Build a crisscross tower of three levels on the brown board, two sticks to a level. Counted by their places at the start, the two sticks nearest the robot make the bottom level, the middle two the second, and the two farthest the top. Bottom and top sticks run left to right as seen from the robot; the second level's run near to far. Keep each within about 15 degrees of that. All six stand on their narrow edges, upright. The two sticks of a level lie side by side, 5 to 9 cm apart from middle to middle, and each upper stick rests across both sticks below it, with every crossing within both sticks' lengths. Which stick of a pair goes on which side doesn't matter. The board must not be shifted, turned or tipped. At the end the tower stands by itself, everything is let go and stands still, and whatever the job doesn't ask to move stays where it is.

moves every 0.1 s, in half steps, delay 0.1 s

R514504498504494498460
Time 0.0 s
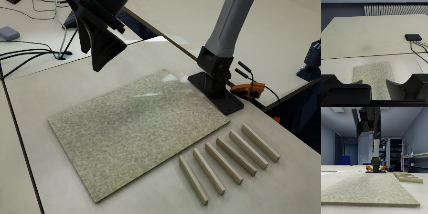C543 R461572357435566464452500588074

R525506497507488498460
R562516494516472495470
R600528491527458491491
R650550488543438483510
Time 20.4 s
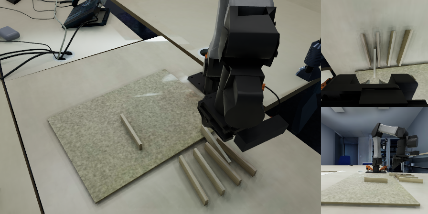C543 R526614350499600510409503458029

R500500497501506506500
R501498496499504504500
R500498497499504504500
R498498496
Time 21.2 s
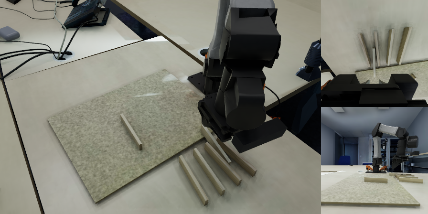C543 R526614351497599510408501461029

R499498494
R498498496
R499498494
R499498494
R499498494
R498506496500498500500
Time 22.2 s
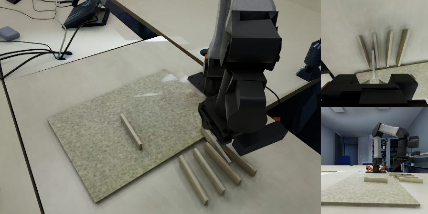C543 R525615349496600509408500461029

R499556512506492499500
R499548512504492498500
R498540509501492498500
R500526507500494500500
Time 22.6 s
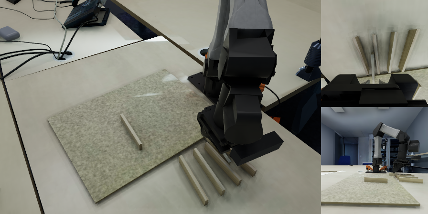C543 R525621349496599510408501461029

R498520509503494500500
R500514513504494498500
R501512516506494499500
R500512517506494499500
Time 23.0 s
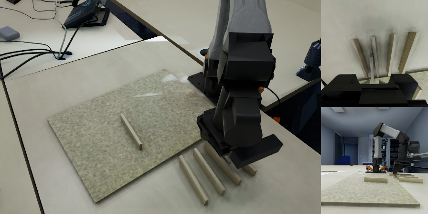C543 R525623348496600508408500461029

R501512518506494499500
R501508516506494499500
R500504510
hold
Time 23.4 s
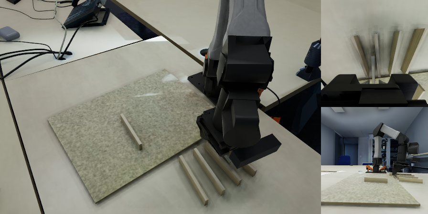C543 R525624349496599510409501459029

hold
hold
hold
hold
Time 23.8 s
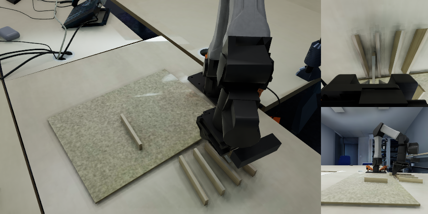C543 R525624350496599510409501458029

R500500500500502500478
R500500500500502500478
R500500500500502500490
R500500500500502500506
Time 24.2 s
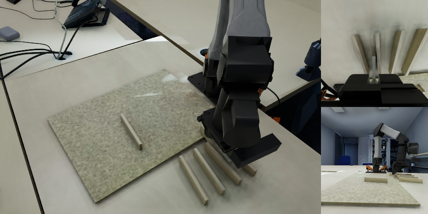C543 R525624350496599510409501458002

R500500500500500500505
hold
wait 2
R502488501500502500495
R502478501500500500495
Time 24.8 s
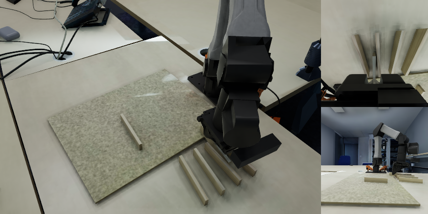C543 R525624350496599510409501458006

R504454501500500500495
R504430498
R478414509
R453408525493500500495
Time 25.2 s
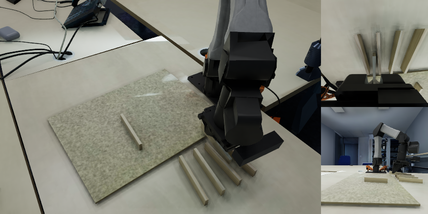C543 R525620350496599511410501457006

R409428554492496497495
R377450573494492495495
R364472577492486494495
R369488576493478492495
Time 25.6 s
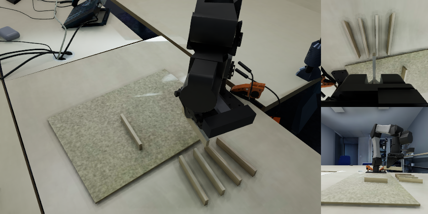C543 R510611356497600505407499463006

R390512565494472491495
R407528550492470491495
R441548525493472492495
R462562504492478494495
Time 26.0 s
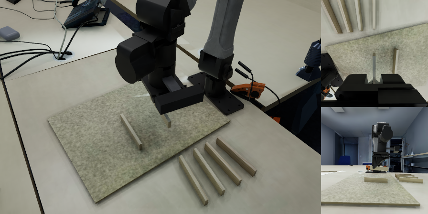C543 R492613369499600505409501460006

R480554490490484497495
R485538484488490499495
R486520482489494502495
R489510484490498500495
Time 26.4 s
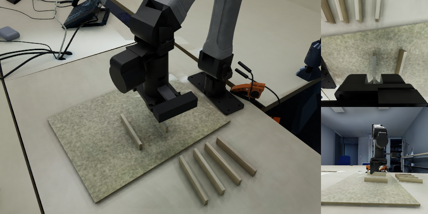C543 R489620371501600505412503453006

R494506488493498500495
R499504492494500498495
R499504494494500498495
R499504494494500498495
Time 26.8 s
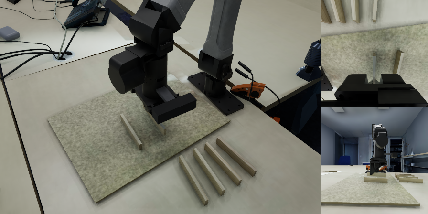C543 R488621370500600504412501452006

R501504496
R500502497
hold
hold
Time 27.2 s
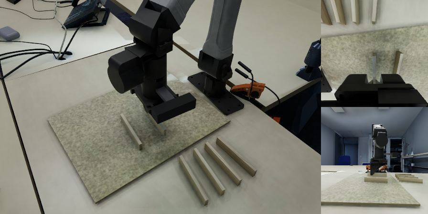C543 R488621369501600501412501452006

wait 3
R500506500
R500510500
R502514501
R500514500
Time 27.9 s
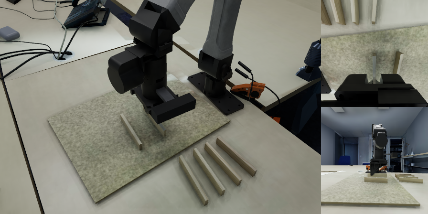C543 R488622369501600501412501452006

R500512500
R498510499
R498506499
hold
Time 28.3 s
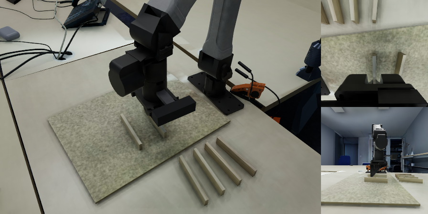C543 R489624369501600501412501452006

hold
hold
R498502499500500500525
R498502499500500500525
R500502500500500500522
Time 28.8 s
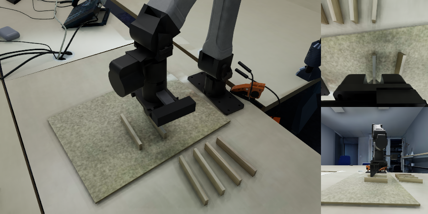C543 R488624369501600501412501452019

hold
hold
hold
hold
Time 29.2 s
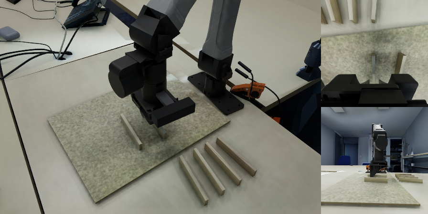C543 R488625369501600501412501452029

hold
R502484501
R502472501
R509438494
R517404488
R559404455499498502500
R608422431499496502500
R649456422502498497500
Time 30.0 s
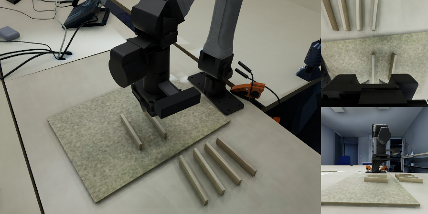C543 R492615363499600499415499448029

R660472428505506496500
R651478426503512500500
R646478420500516500500
R633488420500518500500
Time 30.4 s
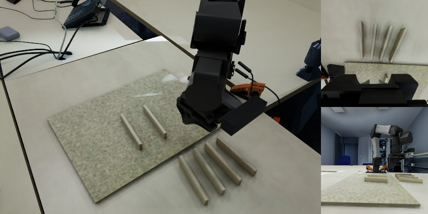C543 R517612350500600502421501438029

R621496426500520500500
R598508441499520502500
R580516448497518500500
R549518462494516501500
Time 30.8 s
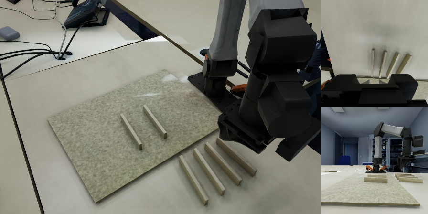C543 R535614340500600505421503439029

R526518469493514500500
R514508475490510500500
R510502480493508500500
R510500487496506499500
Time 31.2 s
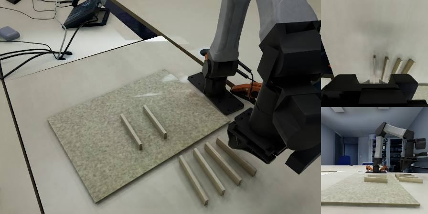C543 R539617337500600503419502442029

R507500490
R507500490
R509500492
R508500493
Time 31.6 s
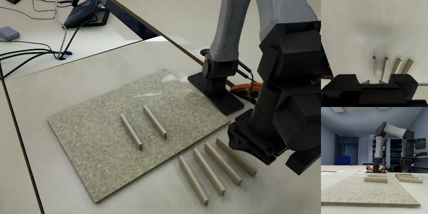C543 R539617336500600503418502443029

R506498492
R505496494
R502496494
R502496494
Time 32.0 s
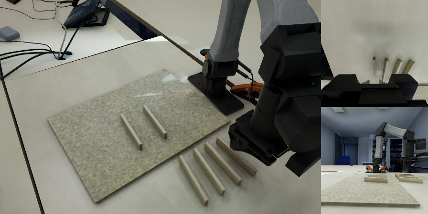C543 R540617336500600503417501444029

R502496494
hold
hold
hold
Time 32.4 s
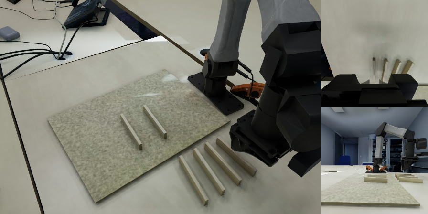C543 R540617335500600502417501444029

hold
R499508502
R500514503
R500528503
R501542506
R500554510
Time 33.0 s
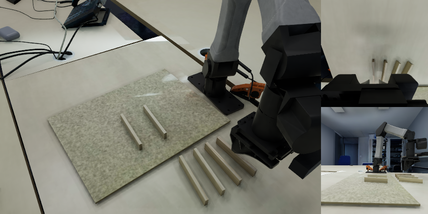C543 R540618334500600500417500444029

R499560514
R499550512
R500540510
R498526509
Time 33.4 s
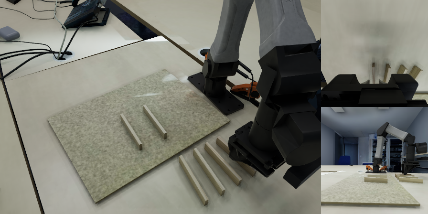C543 R540625334500600501417501444029

R499520512
R498516513
R497514518
R497514520506502502500
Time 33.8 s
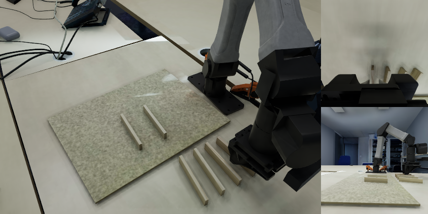C543 R541626333501600499417500444029

R497514520506502502500
R497510518506502502500
R498504509
hold
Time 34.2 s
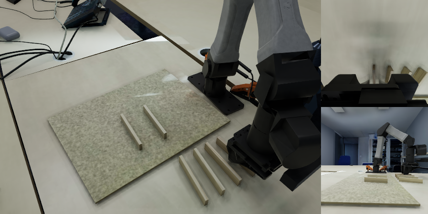C543 R540627335500600502417501444029

hold
hold
R498500503502500501478
R499500502500500500478
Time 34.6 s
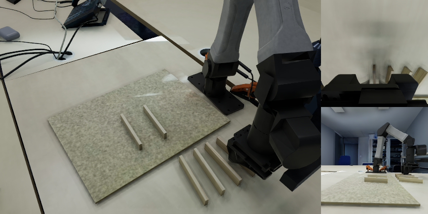C543 R541628335500600502417501445024

R499500502500500500490
R499500502500498500507
hold
hold
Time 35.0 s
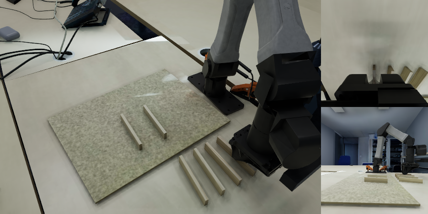C543 R541628335500600502417501445006

hold
R499486502500500500495
R499474502500500500495
R494436505500508500495
R489398504500516500495
R443380522497548500495
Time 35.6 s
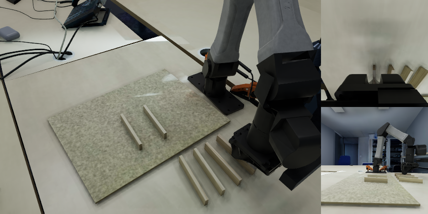C543 R540626336500600504416502445006

R399382541494578501495
R365416568497604500495
R362448583503612500495
R376468577503612500495
